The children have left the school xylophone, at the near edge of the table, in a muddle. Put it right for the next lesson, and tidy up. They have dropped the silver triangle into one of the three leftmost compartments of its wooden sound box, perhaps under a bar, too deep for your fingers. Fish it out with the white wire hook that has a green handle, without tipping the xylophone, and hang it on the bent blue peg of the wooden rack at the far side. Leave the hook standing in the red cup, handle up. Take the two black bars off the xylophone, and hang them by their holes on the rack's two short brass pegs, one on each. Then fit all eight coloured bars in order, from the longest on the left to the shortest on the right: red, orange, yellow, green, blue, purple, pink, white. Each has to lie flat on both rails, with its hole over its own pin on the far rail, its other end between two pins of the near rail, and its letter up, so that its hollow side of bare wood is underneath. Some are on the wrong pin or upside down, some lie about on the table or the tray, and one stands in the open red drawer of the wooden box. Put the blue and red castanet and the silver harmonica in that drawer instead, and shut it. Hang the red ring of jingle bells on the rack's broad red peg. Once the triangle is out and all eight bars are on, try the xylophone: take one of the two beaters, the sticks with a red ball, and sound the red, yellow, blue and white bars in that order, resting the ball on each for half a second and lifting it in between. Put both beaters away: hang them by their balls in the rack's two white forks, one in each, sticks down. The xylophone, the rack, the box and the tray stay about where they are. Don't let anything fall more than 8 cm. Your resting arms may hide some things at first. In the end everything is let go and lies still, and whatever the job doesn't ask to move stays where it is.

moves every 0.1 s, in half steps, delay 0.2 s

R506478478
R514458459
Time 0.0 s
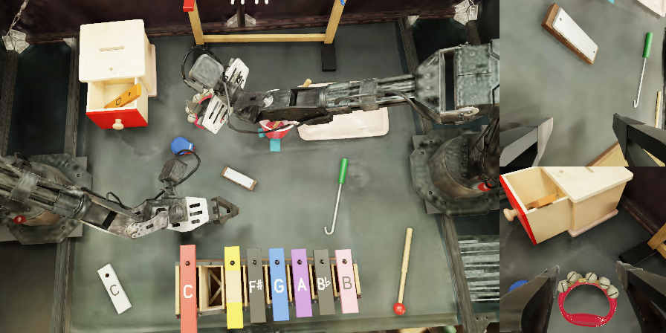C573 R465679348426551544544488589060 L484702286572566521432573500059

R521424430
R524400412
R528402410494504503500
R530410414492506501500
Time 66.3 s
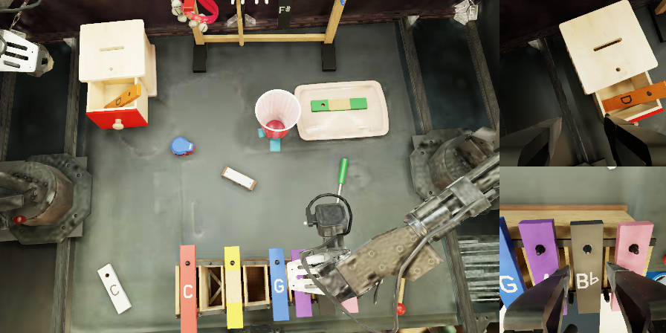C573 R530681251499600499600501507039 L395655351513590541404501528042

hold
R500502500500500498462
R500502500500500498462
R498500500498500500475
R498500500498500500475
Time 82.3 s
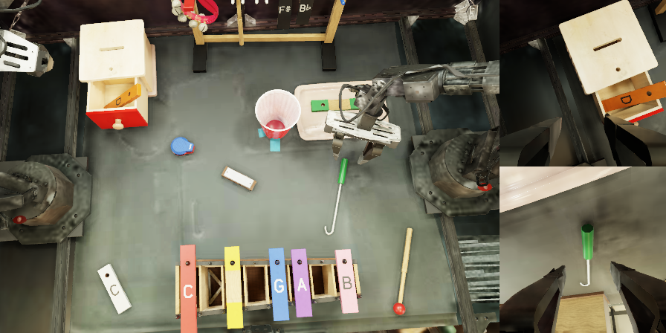C573 R550698313487592463597504476047 L395655351513590541404501528042

R508510497
R504506498
R502502498
hold
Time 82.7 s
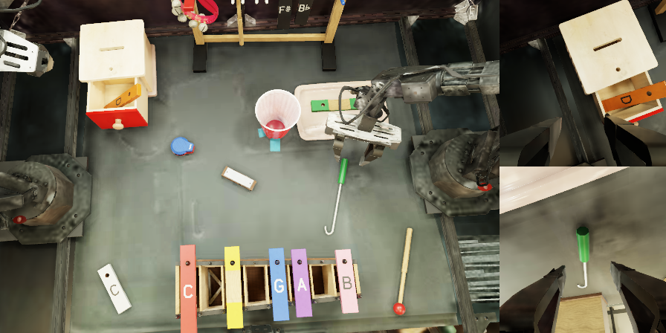C573 R551700313489592462597501476047 L395655351513590541404501528042

hold
hold
hold
hold
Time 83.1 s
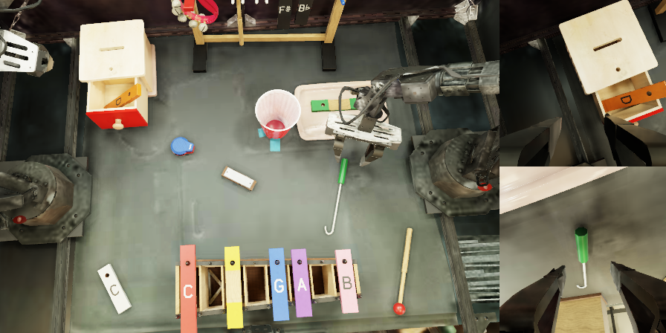C573 R551700313490592462597501476047 L395655351513590541404501528042

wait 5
R495516493500498502500
R493530489500494500500
R493528489500494500500
R495524486
R497522486
R497522488
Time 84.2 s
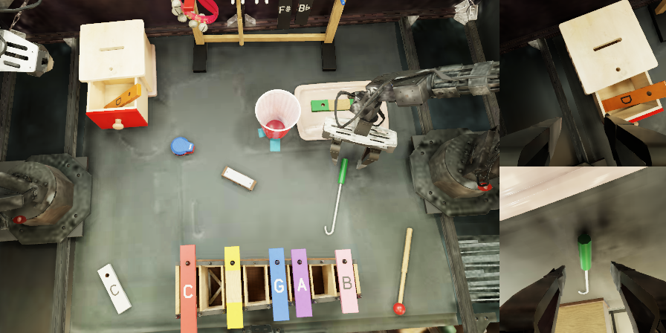C573 R550704312490592462597500476047 L395655351513590541404501528042

R499516490
R499514490
R501514490
R499514490
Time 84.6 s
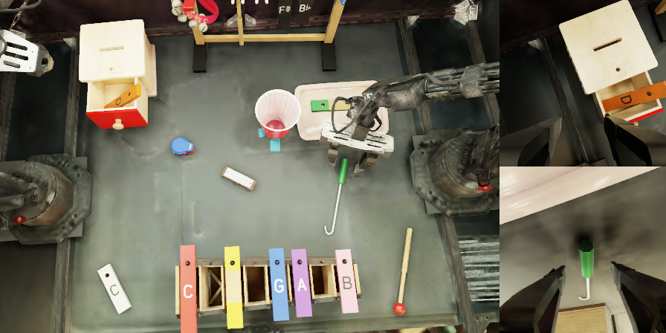C573 R549707311490592462597500476047 L395655351513590541404501528042

R499516490
R499514490
R501508492
R501502494
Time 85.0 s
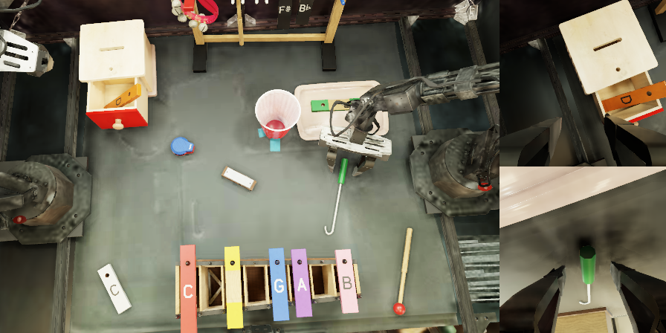C573 R549710310490592462597500476047 L395655351513590541404501528042

R502500496
R502500496
R502500496
hold
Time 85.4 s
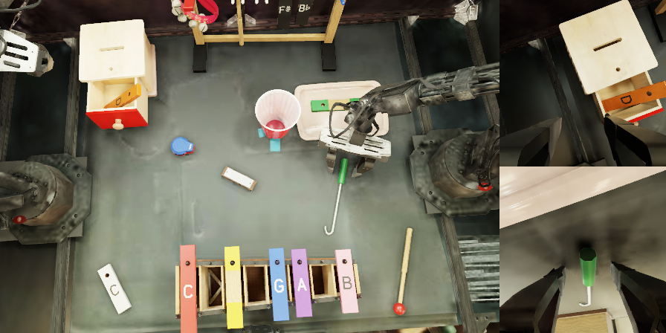C573 R549710309490592462597500476047 L395655351513590541404501528042

hold
hold
hold
hold
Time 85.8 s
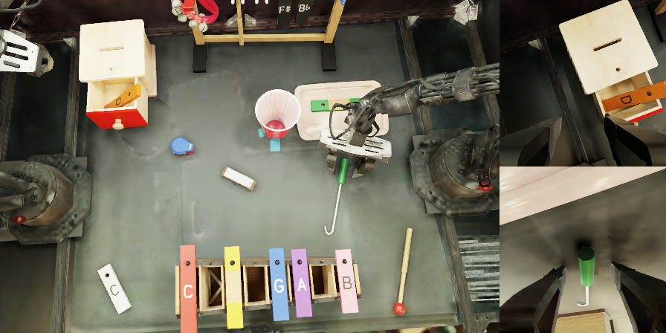C573 R549710309491592461597500477047 L395655351513590541404501528042

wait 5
R500500500500500502460
R500500500500500500460
R500500500500500500467
R498500500500500500486
R498500502500500500488
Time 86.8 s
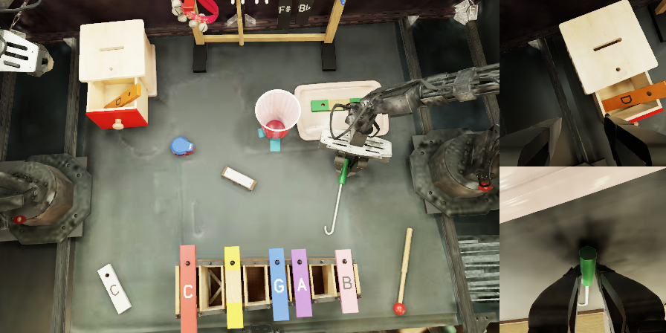C573 R549710309490592461597501478014 L395655351513590541404501528042

R498500502500500500488
R498500502500500500488
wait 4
R498482502
R500464500
R488436503505494507490
R478416504511488513490
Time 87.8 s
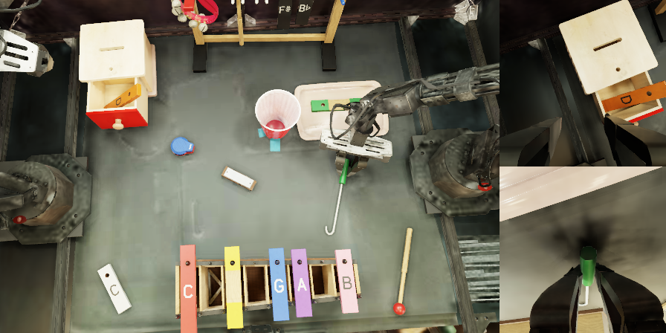C573 R550709308491592461598500478013 L395655351513590541404501528042

R465404505518480518490
R459398504524472522490
R455396506526470524490
R453396506526470524490
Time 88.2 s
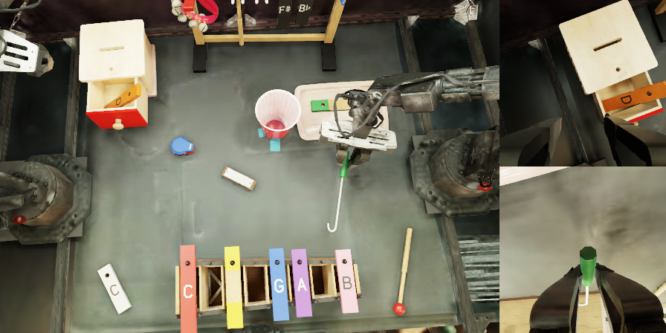C573 R546695309488594467599508486013 L395655351513590541404501528042

R451394508526470526490
R453394506528470527490
R453392508528470527490
R451390506528468527490
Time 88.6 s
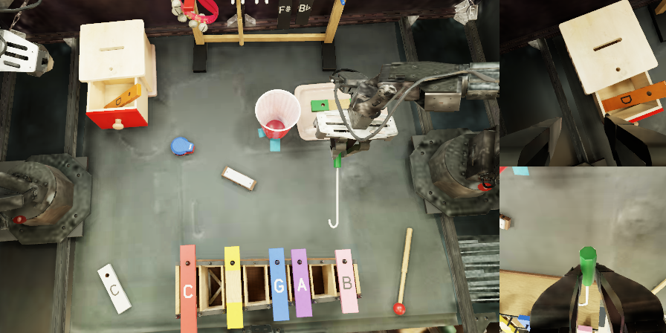C573 R539678310480596479597522506013 L395655351513590541404501528042

R453392506528468525490
R451390506528470527490
R451392504528468527490
R449392503528468527490
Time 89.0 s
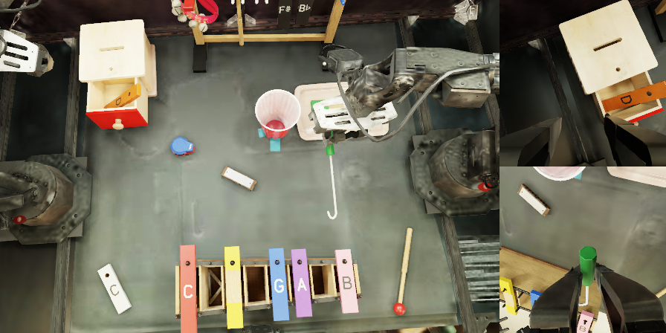C573 R531661312469595489590533528013 L395655351513590541404501528042

R446406493528470527490
R441418483526470526490
R438440472524472524490
R439454468522474522490
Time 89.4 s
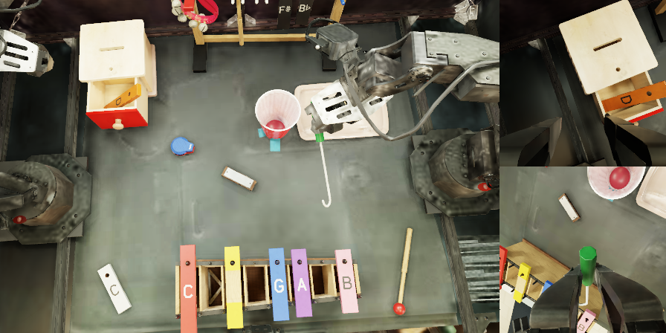C573 R523645312457590498578538550013 L395655351513590541404501528042

R441468462520476522490
R441474460520476522490
R440480456518478520490
R440484456518480518490
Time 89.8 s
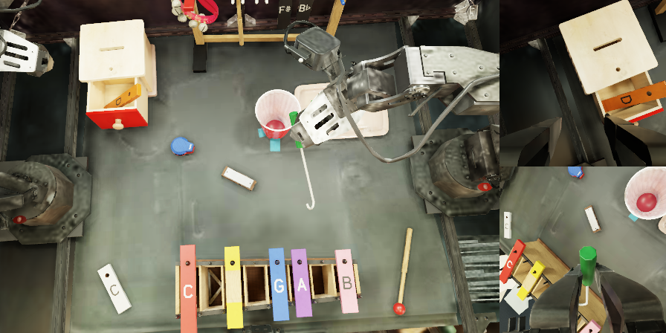C573 R514640306447585502565539565013 L395655351513590541404501528042

R442486456518480520490
R442484454516480520490
R442482454516480520490
R442482454516480520490
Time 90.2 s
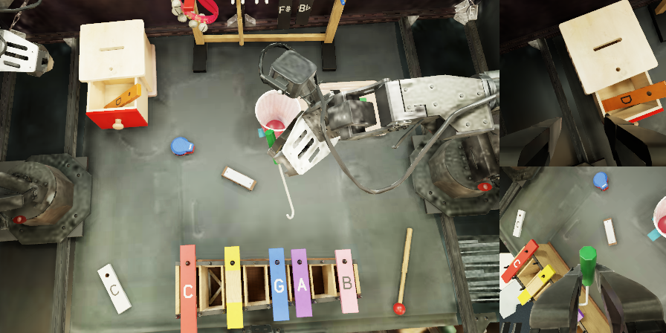C573 R504640299440580504553537576013 L395655351513590541404501528042

R442482454516478520490
R442480454516478520490
R444480455516480520490
R444480455516480522490
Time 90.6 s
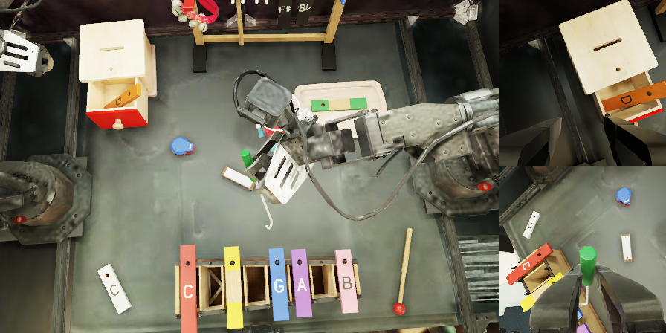C573 R495640292433574503541533585013 L395655351513590541404501528042

R446480449518478522490
R449478447518478522490
R455476442518478522490
R460476438518478522490
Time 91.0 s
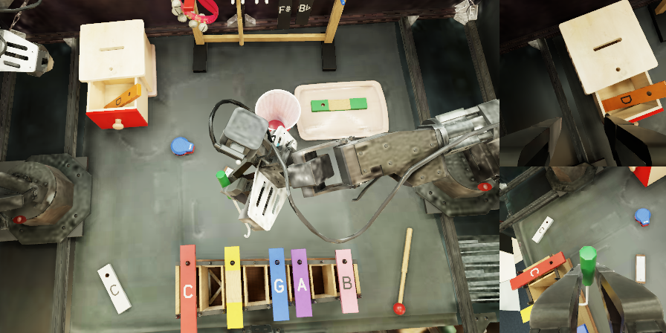C573 R485640284426567502528527592013 L395655351513590541404501528042

R466476435518476522490
R472476431516476522490
R478476432516478522490
R485474428516478522490
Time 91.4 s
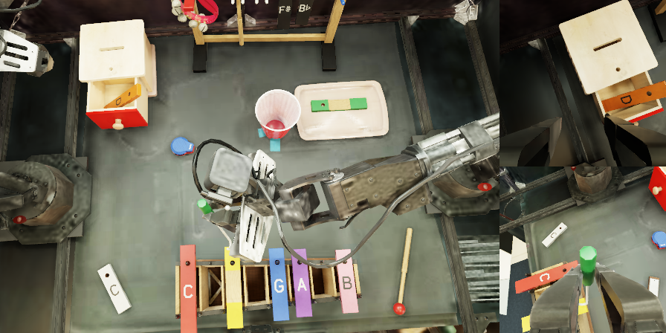C573 R479640274420560500513519597013 L395655351513590541404501528042

R489474425514478521490
R493472429512480519490
R496472451509486515490
R498474460507490515490
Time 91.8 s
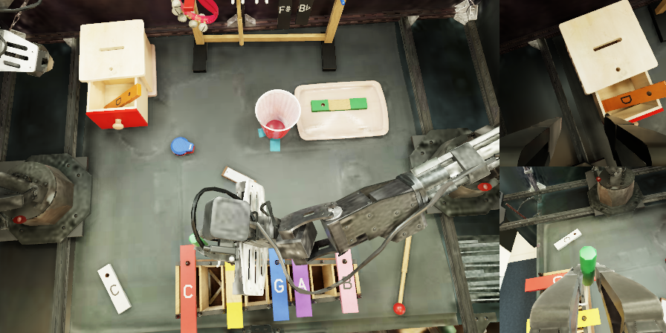C573 R476640262415553495499509600013 L395655351513590541404501528042

R495474463505490514490
R496472459505490513490
R499472464505490513490
R500472476501494510490
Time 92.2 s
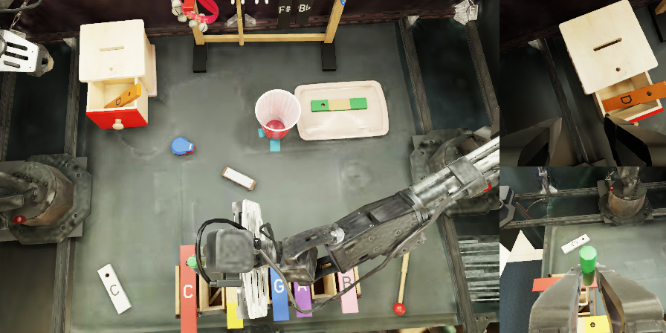C573 R476640256413548492493502600013 L395655351513590541404501528042

R500480482499494508490
R499486486499496506490
R499492486499496506490
R501494486497496506490
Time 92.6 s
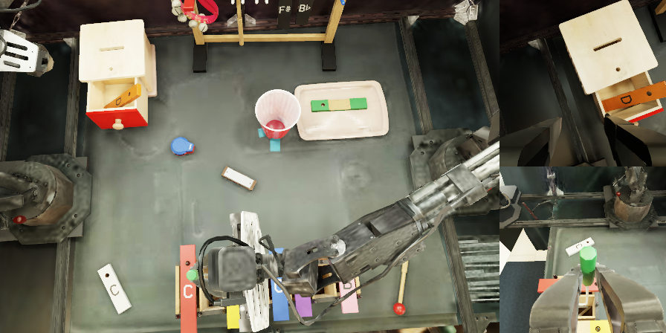C573 R475640252412546491489499599013 L395655351513590541404501528042

R501496486499496506490
R503496488
R505494490
R505490494
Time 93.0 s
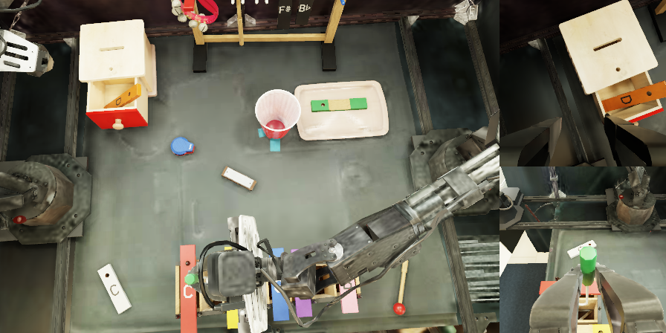C573 R474641251411544490488499599013 L395655351513590541404501528042

R504490496
R504488496
R504488496
R504490496
R504490496
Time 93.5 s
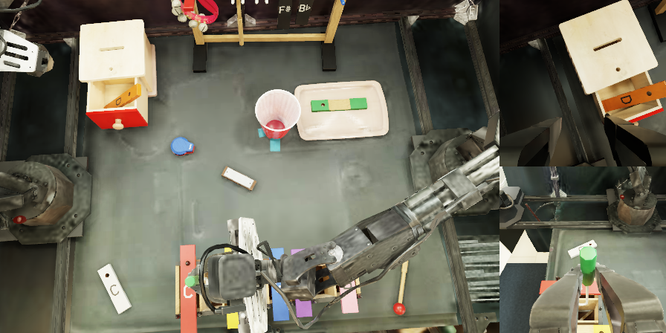C573 R474642250411544489487498599013 L395655351513590541404501528042

R504490498
R502490500
R502490502
R500494502
